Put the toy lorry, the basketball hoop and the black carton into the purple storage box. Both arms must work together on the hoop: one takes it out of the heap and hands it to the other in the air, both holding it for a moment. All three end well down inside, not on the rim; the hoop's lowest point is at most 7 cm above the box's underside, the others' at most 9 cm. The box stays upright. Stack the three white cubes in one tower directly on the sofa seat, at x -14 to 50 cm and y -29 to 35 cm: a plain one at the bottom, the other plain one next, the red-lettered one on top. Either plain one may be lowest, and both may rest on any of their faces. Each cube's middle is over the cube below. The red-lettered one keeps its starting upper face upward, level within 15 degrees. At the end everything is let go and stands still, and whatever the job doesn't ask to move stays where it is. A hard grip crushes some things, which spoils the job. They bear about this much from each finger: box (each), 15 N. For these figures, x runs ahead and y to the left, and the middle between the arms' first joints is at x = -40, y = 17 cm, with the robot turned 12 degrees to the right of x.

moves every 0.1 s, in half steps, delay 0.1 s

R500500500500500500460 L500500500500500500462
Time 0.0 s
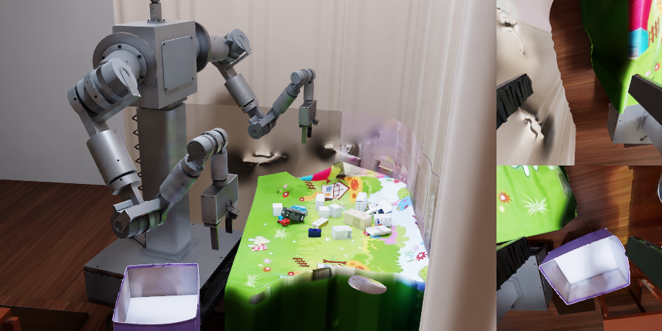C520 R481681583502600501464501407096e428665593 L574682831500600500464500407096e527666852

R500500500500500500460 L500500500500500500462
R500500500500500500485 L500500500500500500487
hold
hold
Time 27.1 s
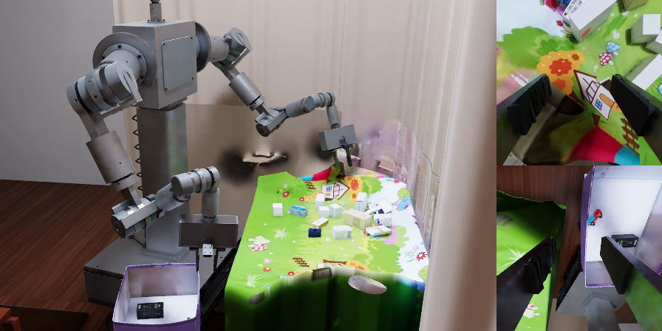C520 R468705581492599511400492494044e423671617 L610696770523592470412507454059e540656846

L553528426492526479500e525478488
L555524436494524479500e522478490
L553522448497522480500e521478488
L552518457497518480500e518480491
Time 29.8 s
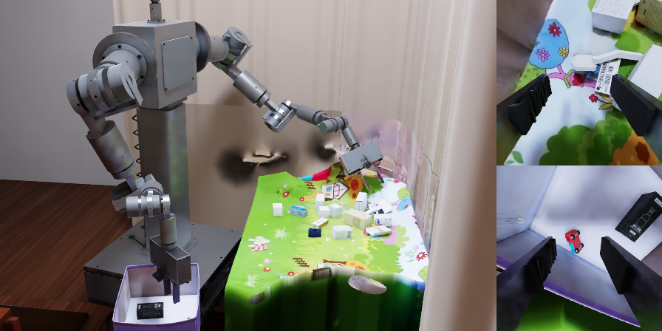C520 R442729581500600500440500580044e416668655 L637706745541576450409539484059e550647842

hold
hold
R501500502500500500526
R501500502500500500526
R500500500500500500505
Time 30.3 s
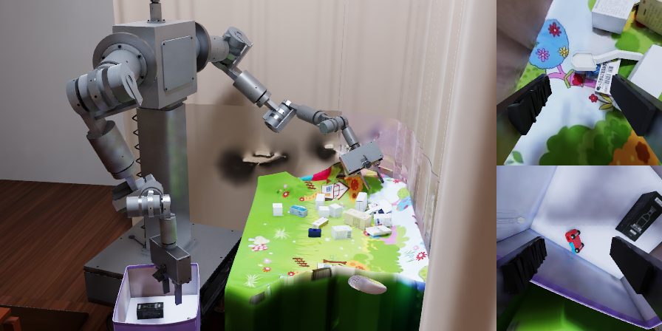C520 R442729581500600500440500580070e416668655 L637706745541576450409539484059e550647842

hold
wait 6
R502506499499504498500e497500503
R508518499498510494500e490500508
R516534502496520491500e482500513
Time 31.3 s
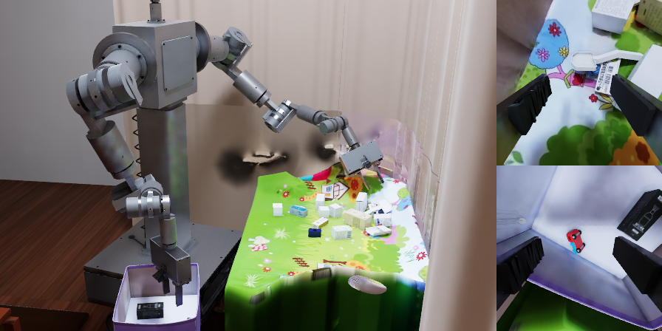C520 R443730580501600500442501581070e415668655 L637706745541576451409539484059e550647842

R521550505498530488500e475500518
R525558510500540483500e471500520
R524562512503548480500e466498524
R518564514505552479500e464498522
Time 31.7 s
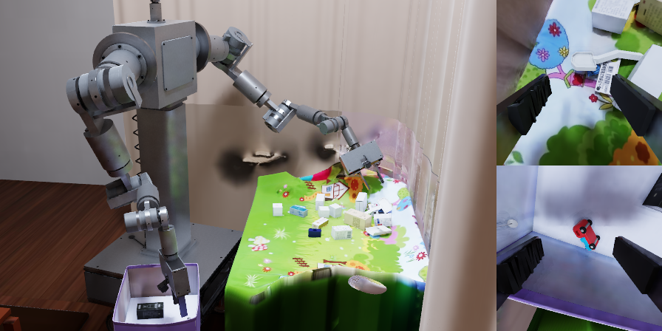C520 R449741581513599496467508594070e409668659 L637706745541576451409539484059e550647842

R515562516507556478500e461496526
R506556517509556477500e462494525
R499548515508552482500e468494523
R494540513510546486500e473494519
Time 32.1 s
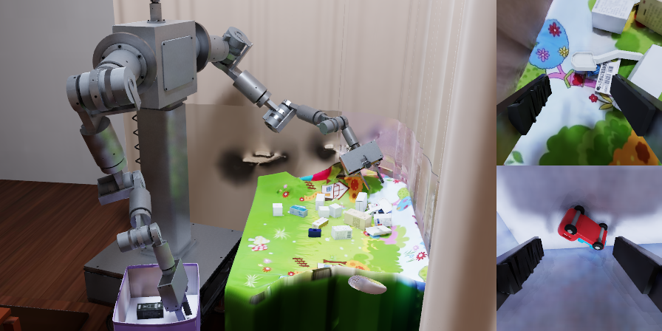C520 R452753583527596491511506599070e402667664 L637706745541576451409539484059e550647842

R491530510508536488500e480496514
R491518505504522494500e486496509
R497506503501508497500e495498504
hold
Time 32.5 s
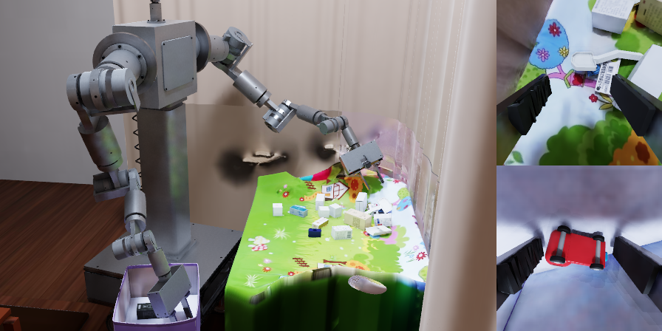C520 R451759585532594489534500594070e398666667 L637706745541576451409539484059e550647842

hold
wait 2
R500500500500500500495
R500500500500500500495
R500500500500500500491
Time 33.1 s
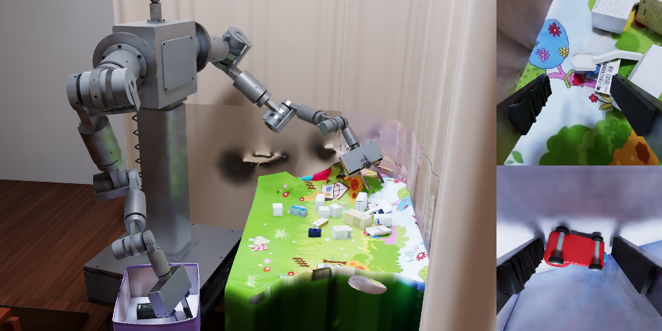C520 R451759585532594489534500594067e398666667 L637706745541576451409539484059e550647842

R500500500500500500491
R500500500500500500491
R500500500500500500491
R500500500500500500491
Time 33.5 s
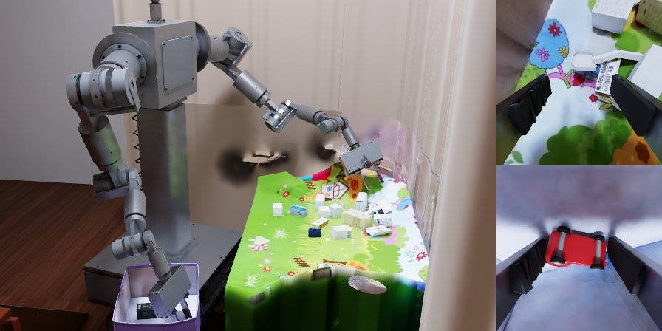C520 R451759585532594489534500594057e398666667 L637706745541576451409539484059e550647842

R500500500500500500495
R500500500500500500495
R494478496500500500495
R489454494500500500505
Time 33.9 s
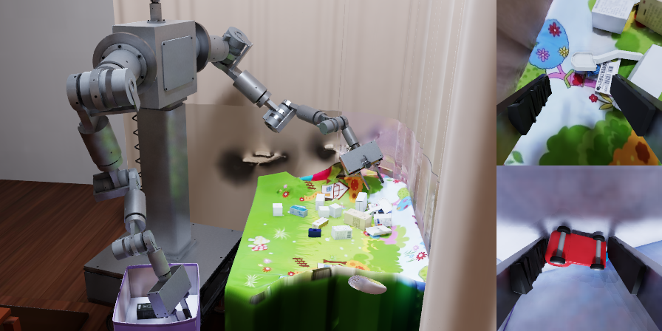C520 R450758585532594489534500594057e397666667 L637706745541576451409539484059e550647842

R486450490
R482452487e456508485
R490474491e460508485
R496496495
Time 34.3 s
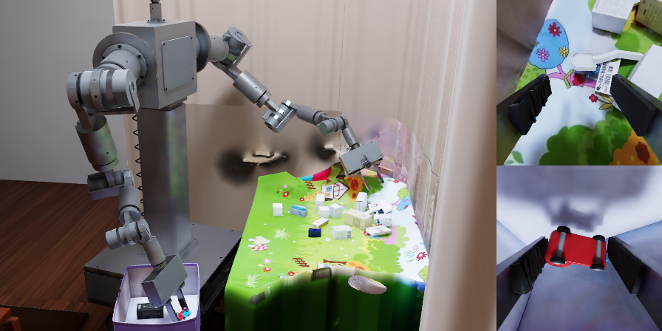C520 R448748583532594489534499594057e393667666 L637706745541576451409539484059e550647842

hold
hold
R497522497e498502494
R491564493e496506484
R490570495e495508482
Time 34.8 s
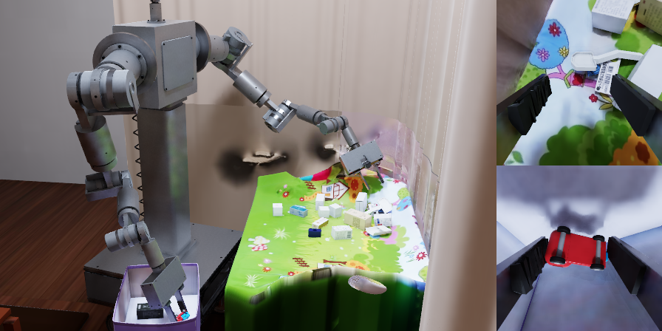C520 R447752582532594488534500594057e392667665 L637706745541576451409539484059e550647842

R496532500e499504492
R497506499
R499500498
hold
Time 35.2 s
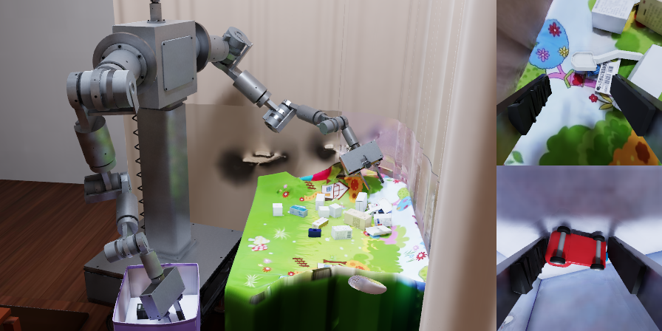C520 R446759582532594489534500594057e391668663 L637706745541576451409539484059e550647842

hold
R500500500500500500514
R500500500500500500511
hold
hold
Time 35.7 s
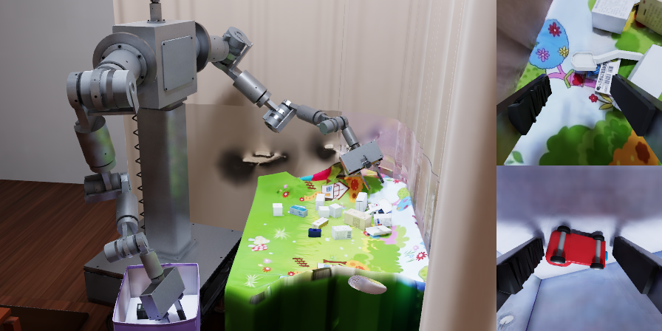C520 R446759582532594489534500594069e392668663 L637706745541576451409539484059e550647842

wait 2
R498456501508498514500
R498410501516498530500
R504408494514500531500
R504418494515500528500e547520433
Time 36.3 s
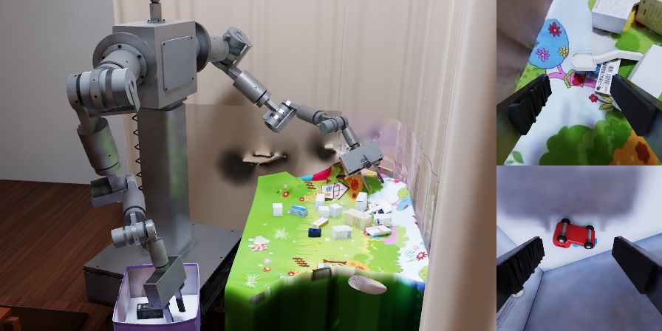C520 R444747583517598497533497594068e399670658 L637706745541576451409539484059e550647842

R507422495516500530500e548518419
R506422493515498533500
R528420496512500525476
R549418499509500518476
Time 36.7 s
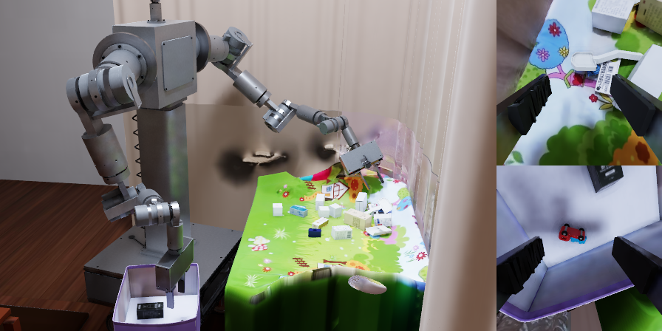C520 R445730583493599511534492594060e412672643 L637706745541576451409539484059e550647842

R567422502507500512492
R578426507504500509500
R581426510504500509500e579474461
R583426511505500509500e581466460
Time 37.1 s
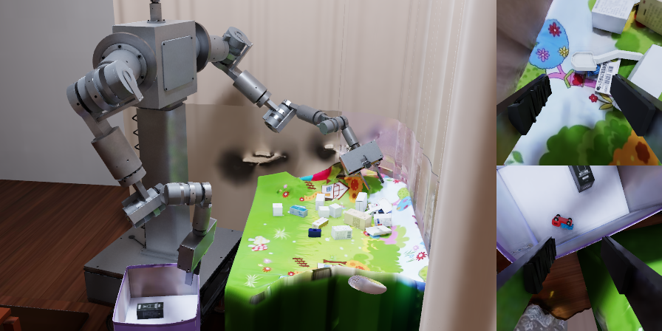C520 R459713585482597516535491593045e429669634 L637706745541576451409539484059e550647842

R548458503
R515490499
hold
hold
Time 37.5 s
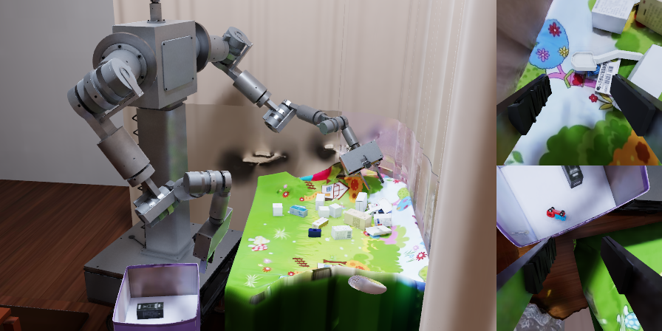C520 R467705586479596518535490593045e438665630 L637706745541576451409539484059e550647841

L501504497e502496493
L507514491501500502500e503494480
L512524480e502488461
L513530473503500503500e501484446
L515538473e501478435
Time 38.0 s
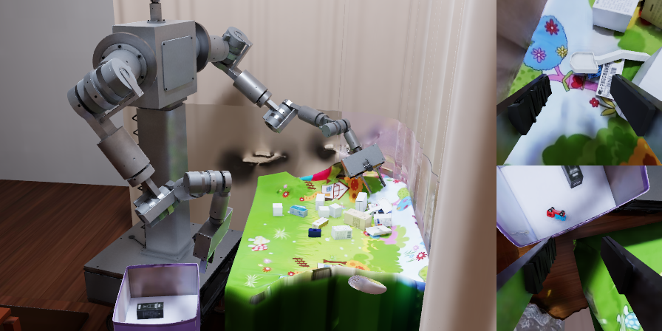C520 R467705586479596518535490593045e438665630 L639710742541577451409538484059e550645836

L516534468503500501500e500474432
L513532473504500500500e498470428
L510526477504498500500e495468431
L509522484504498500500e494468438
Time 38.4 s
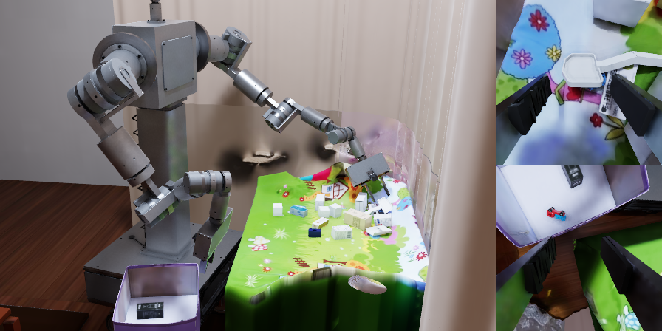C520 R467705586479596518535490593045e438665630 L643718737540579454409537485059e549639821

L506516489504500499500e493472447
L503508492504498499500e492480462
L503504497e497488480
Le500496494
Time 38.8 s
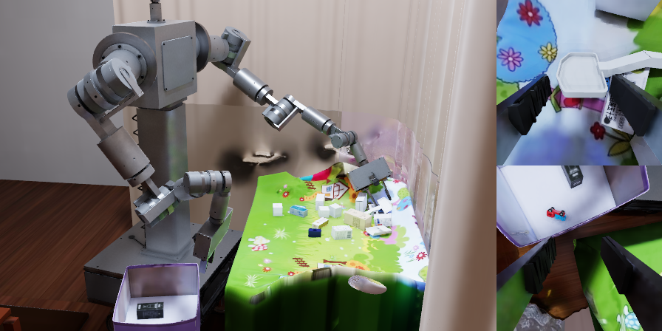C520 R467705586479596518535490593045e438665630 L644721735541580457409538485059e548634811

hold
hold
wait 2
L500500500500500500495
L500500500500500500495
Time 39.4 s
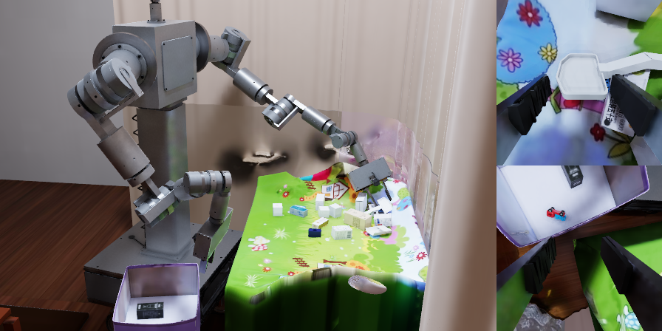C520 R467705586479596518535490593045e438665630 L644721735541580457409538484057e548633810

L500500500500500500493
L500500500500500500493
L500500500500500500493
L500500500500500500493
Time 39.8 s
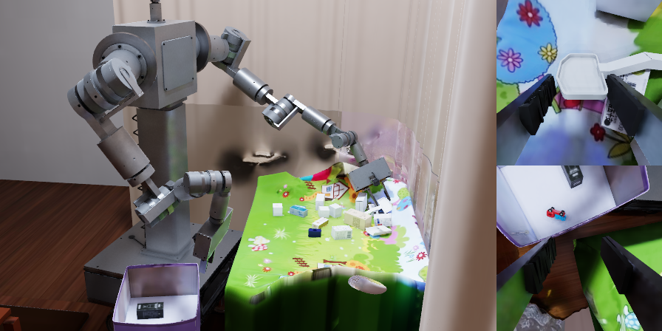C520 R467705586479596518535490593045e438665630 L644721735541580457409538484048e548633810

L500500500500500500493
L500500500500500500493
L500500500500500500493
L500500500500500500495
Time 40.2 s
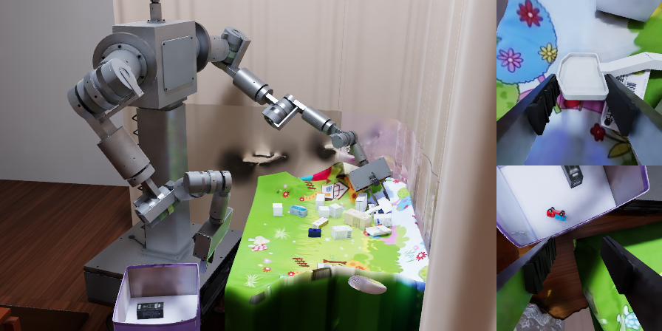C520 R467705586479596518535490593045e438665630 L644721735541580457409538484042e548633810

L500500500500500500495
L500460500500500500506
L500422500
L500416506
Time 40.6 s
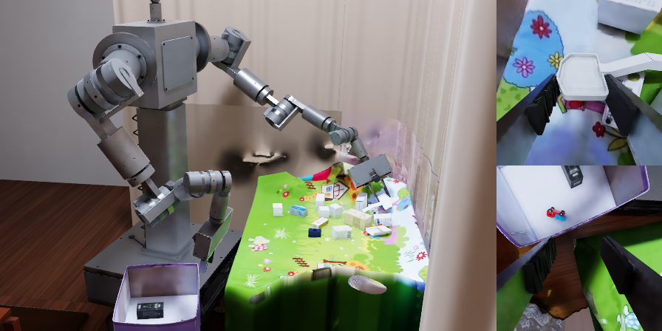C520 R467705586479596518535490593045e438665630 L644715734541580457409538484042e550635815

L501412504
L484422491
L464428479
L449436472
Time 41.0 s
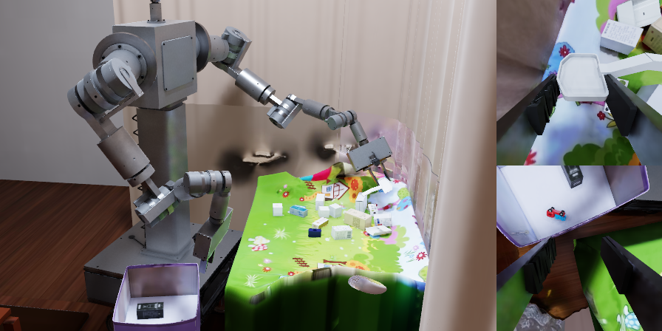C520 R467705586479596518535490593045e438665630 L641696733541580457409538485042e553637825

L443442468
L467468481
L494494496
hold
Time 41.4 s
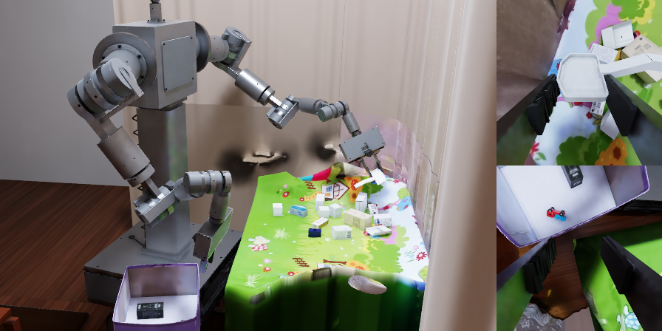C520 R467705586479596518535490593045e438665630 L632687728541580457409538485042e552638826

hold
L483502483499500503500e492504490
L434506440493498509500e470514462
L374506390487494518500e444524432
L326502359485490527500e420526409
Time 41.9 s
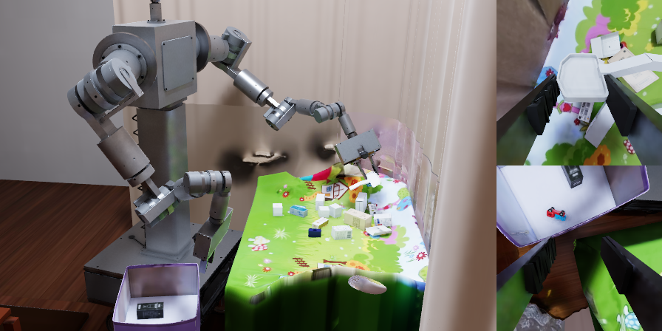C520 R467705586479596518535490593045e438665630 L622688719538581455407533481042e547640820

L295494349481488533500e399526399
L284488362481488535500e389524405
L303484389487488533500e394514419
L343482419491490527500e412506437
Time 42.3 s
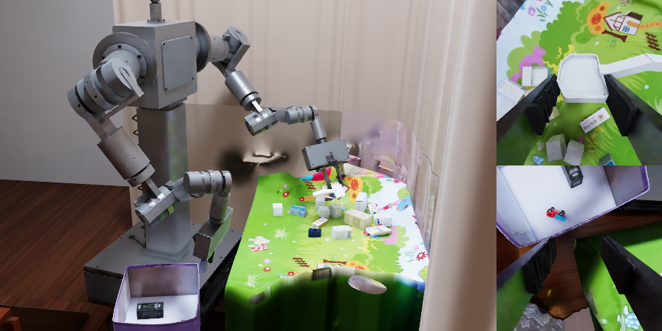C520 R467705586479596518535490593045e438665630 L580686690523582448405507469042e528645801

L400486451494494517500e444502466
L463494482496498506500e479502489
L494498496
hold
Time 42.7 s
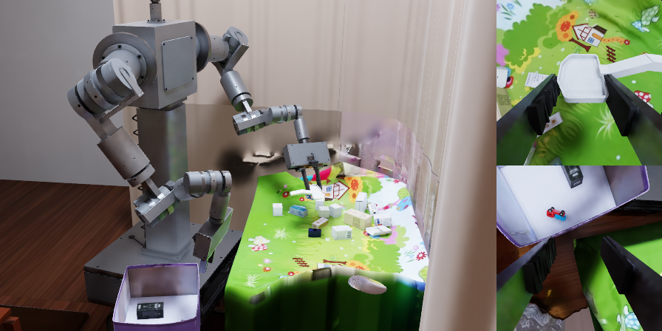C520 R467705586479596518535490593045e438665630 L562684681517582445406496465042e517646793

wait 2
R502500499500498500500e500500500
R509500501501492497500e502500499
R519498504502486495500e504498499
R526496505503480492500e506498498
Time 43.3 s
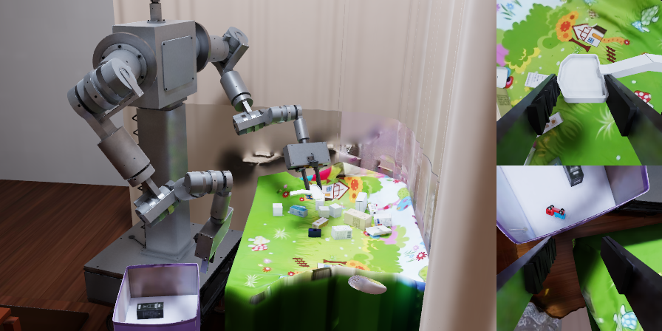C520 R469705587480596518531489595045e439665630 L562684681517582445406496465042e517646793

R535494508504472488500e506496500
R543494511503466486500e508496499
R550492513505460485500e510494498
R556490517504456483500e514494497
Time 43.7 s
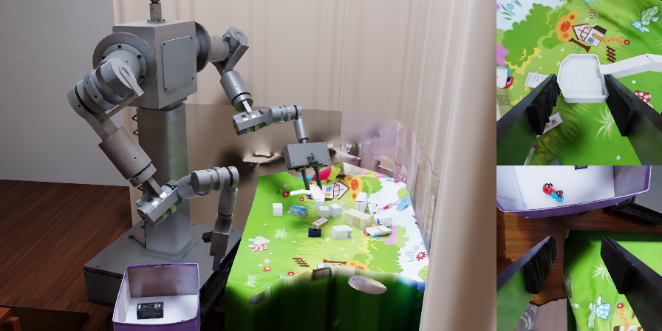C520 R477704589485597517507484599045e440664629 L562684681517582445406496465042e517646793

R559488520504452481500e512494498
R565486524505446481500e516492496
R568484527505442479500e518490495
R570482533504440477500e516492496
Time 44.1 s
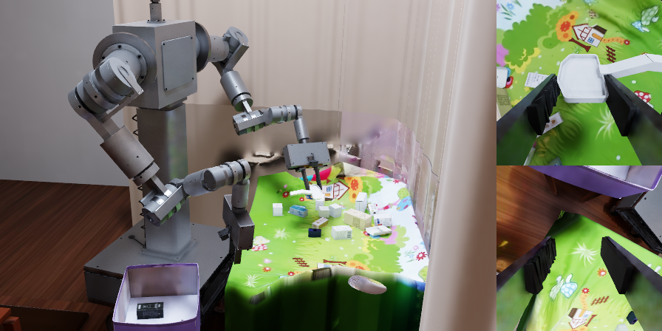C520 R491701594493598516465482592045e443662629 L562684681517582445406496465042e517646793

R568480538504438477500e516490496
R570478542504434477500e518490495
R569476546503432475500e519488495
R568474549501430476500e518490495
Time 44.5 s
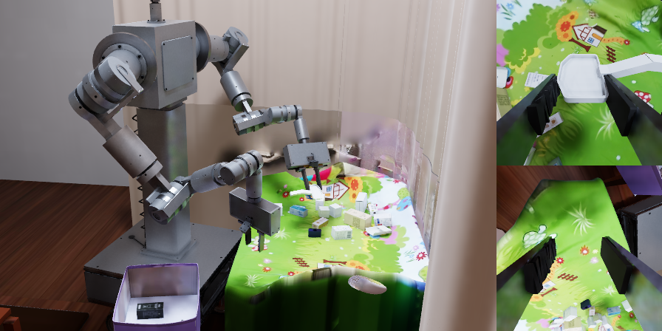C520 R507697603503598519422491562045e447660628 L562684681517582445406496465042e517646793

R565474552501430476500e519488495
R562474556501430474500e518490495
R557474560500428472500e516490496
R553472561501430474500e518488495
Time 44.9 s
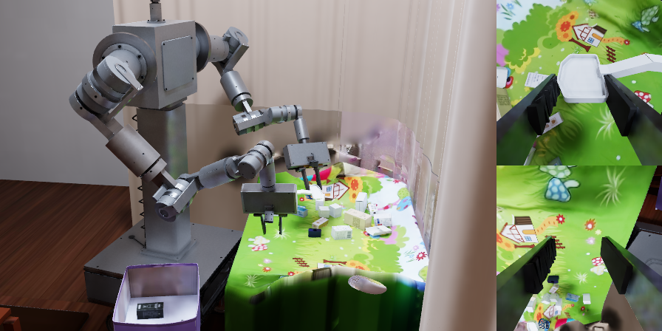C520 R521691616511596524401509511045e451658627 L562684681517582445406496465042e517646793

R550472562499432475500e519488493
R545472562498430473500e517488494
R539474562499432475500e517488494
R534476562499436475500e517488494
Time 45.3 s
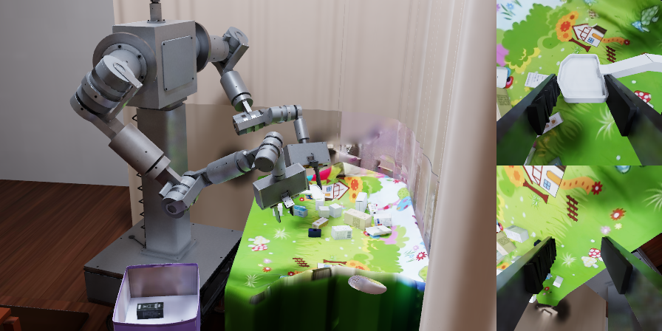C520 R532685630516594532414529459045e455655626 L562684681517582445406496465042e517646793

R529476560499438475500e515490494
R524478557499440475500e515488494
R521480554501442476500e515488494
R517480551500446478500e515488494
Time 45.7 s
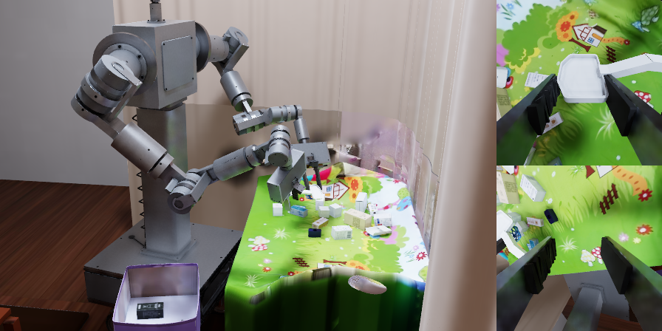C520 R538679644517590540450543425044e458653625 L562684681517582445406496465042e517646793

R516482547500450477500e512490493
R513484544500454478500e510492494
R509486541501456480500e511490496
R508486538501460480500e511492496
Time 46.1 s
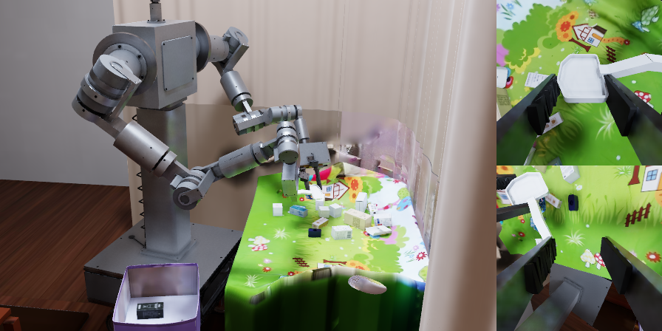C520 R542675656516586548495549413044e461650623 L562684681517582445406496465042e517646793

R506488532500466483500e509492495
R504492526501470485500e509492495
R502492523501474487500e507494495
R501494519500478489500e507492497
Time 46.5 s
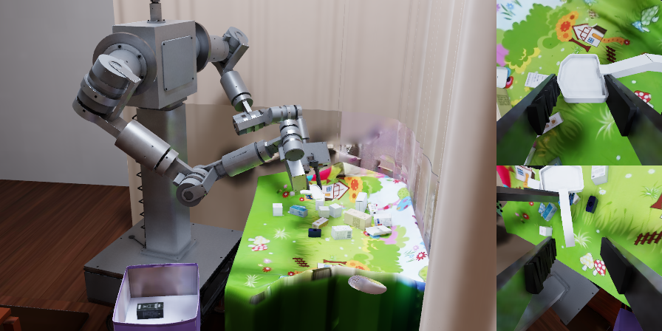C520 R542673662514584552519549415044e463649622 L562684681517582445406496465042e517646793

R501496515500484494500e507494497
R502496510500488496500e506494498
R502498506500492496500e502498499
Re500500500
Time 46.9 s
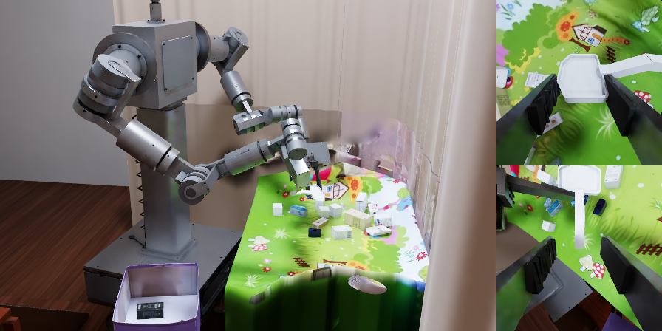C520 R543672665513583554532548418044e464648622 L562684681517582445406496465042e517646793

hold
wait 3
R506524515503502503500e497504508
R517568545512506508500e488512524
R513576551514506508500e487514527
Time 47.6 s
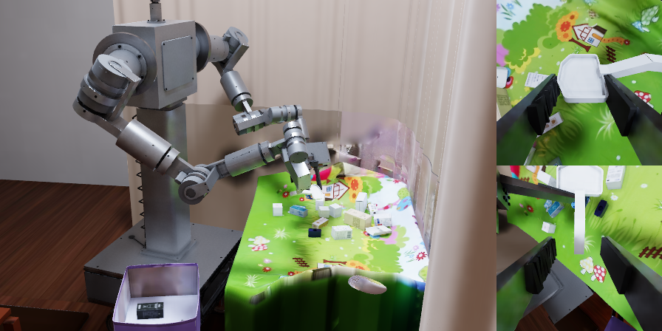C520 R545679669512581557529552420044e463648623 L562684681517582445406496465042e517646793

R501536525506502504500e492508512
R498506505
hold
hold
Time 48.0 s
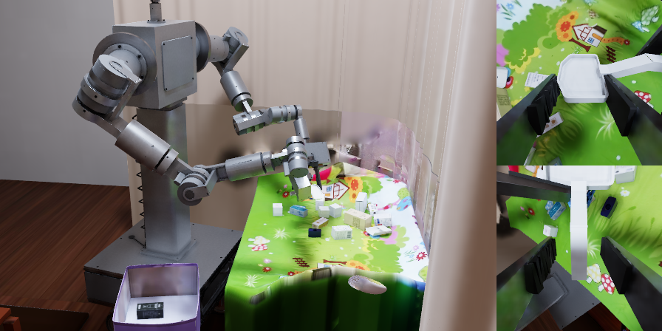C520 R545684673511580559527555421044e462650626 L562684681517582445406496465042e517646793

hold
R502500499500500500465
R500500500500500500465
R500500500500500500489
hold
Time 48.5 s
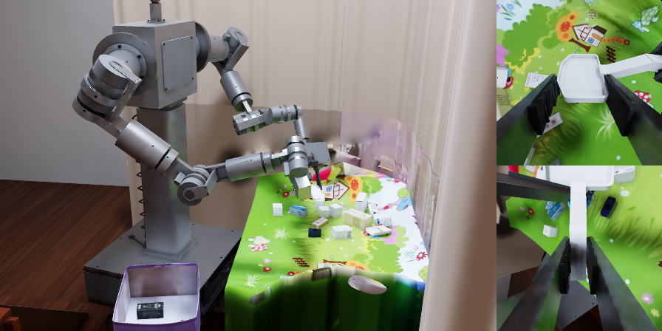C520 R545684673511580559527555421013e462650626 L562684681517582445406496465042e517646793

hold
hold
R500500500500500500506
hold
hold
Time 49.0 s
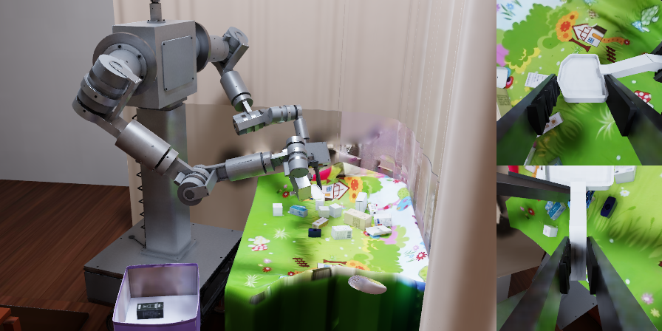C520 R545684673511580559527555421013e462650626 L562684681517582445406496465042e517646793

hold
L500500500500500500517
L500500500500500500517
hold
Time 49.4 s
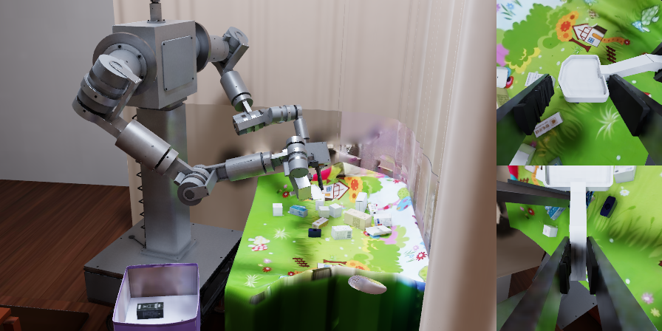C520 R545684672511580559527555421013e462650626 L562684681517582445406496465056e517646794

hold
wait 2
L495474519
L488446537
L488440541
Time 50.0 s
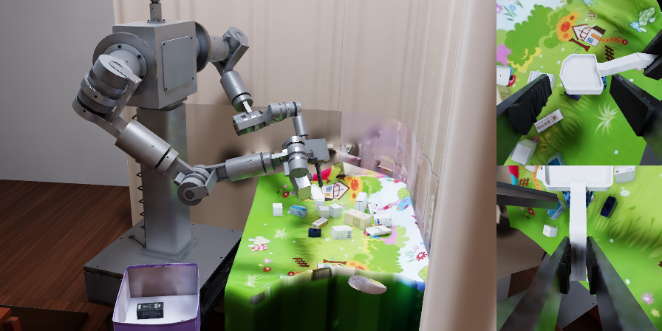C520 R545684673511580559527555421013e462650626 L561680684517582445406496465058e517646795

L490440540e527502520
L489440538500500500495e533498519
L492436540500500500495
L495466521
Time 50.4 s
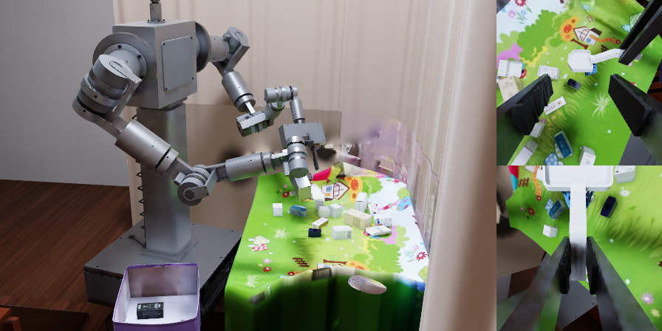C520 R545684673511580559527555421013e462650626 L558666694516582445406496465055e521647798

L499492503
hold
hold
R501500497500502500500e501500502
R504500494499508503500e500500504
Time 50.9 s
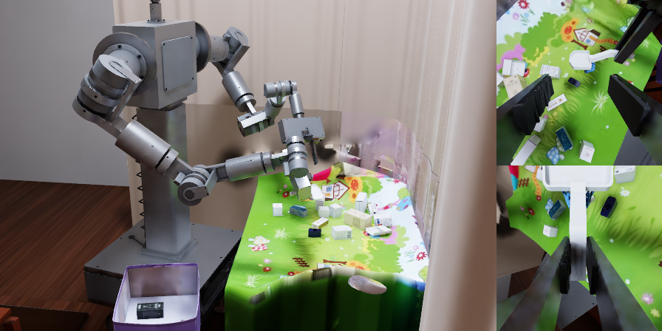C520 R545684672511580559527555421013e462650626 L558663695516582445406495465054e522647799

R506500489496514506500e498500507
R509498479494520507500e498502511
R513498472495528508500e496502517
R514498465493536509500e495504519
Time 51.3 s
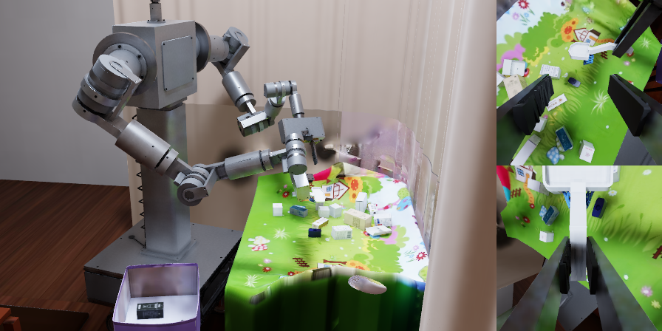C520 R547683669515583554514553416013e461650628 L558663695516582445406495465054e522647799

R515498456492542512500e493504522
R513500446494548513500e494502524
R510500436495556515500e491504527
R504502426494562517500e492502529
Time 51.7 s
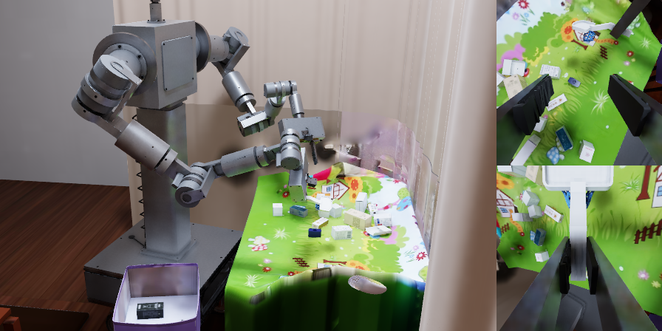C520 R551683657524587542478547415013e460650633 L558663695516582445406495465054e522647799

R496506416496566517500e490504530
R486510407496572519500e488504530
R473516401497578520500e488502530
R458520396499580520500e486504531
